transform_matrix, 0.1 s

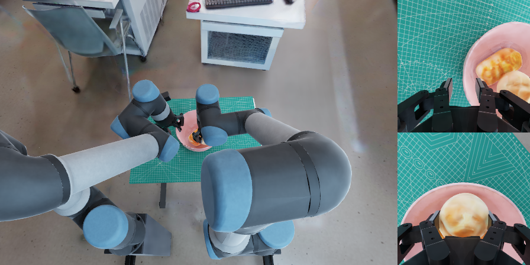R 383 -56 97, 1 0 -100, -70 71 0, 64. L 390 80 132, 6 -21 -98, 25 -94 22, 36. Camera -84 -38 973, 48 1 -88, 0 -100 -2
right matrix: -0.710 -0.704 0.008 0.383 -0.704 0.710 0.000 -0.056 -0.006 -0.005 -1.000 0.097; gripper: 0.064
left matrix: 0.966 0.253 0.055 0.390 0.259 -0.943 -0.209 0.080 -0.001 0.217 -0.976 0.132; gripper: 0.036

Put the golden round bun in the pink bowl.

right matrix: -0.710 -0.704 0.001 0.382 -0.704 0.710 0.000 -0.057 -0.001 -0.001 -1.000 0.081; gripper: 0.085
left matrix: 0.966 0.254 0.056 0.390 0.260 -0.942 -0.210 0.080 0.000 0.217 -0.976 0.132
